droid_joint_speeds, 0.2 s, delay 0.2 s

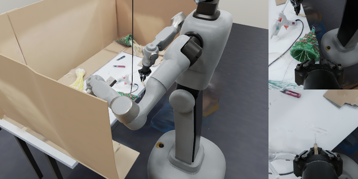R joints -11 53 -65 112 135 35 80, 363 -116 13, 23 -11 -97, -69 -72 -9, 12. L joints 41 -27 18 -96 -6 0 71, 350 203 46, -13 -52 -84, -94 32 -5, 15. Camera -197 1020 995, 37 -67 -64, -88 -48 0

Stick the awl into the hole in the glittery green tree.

[0.10, -0.33, 0.16, 0.44, 0.19, -0.27, -0.07, 1.00, 0.12, 0.09, -0.03, -0.04, -0.01, -0.21, -0.21, 1.00]
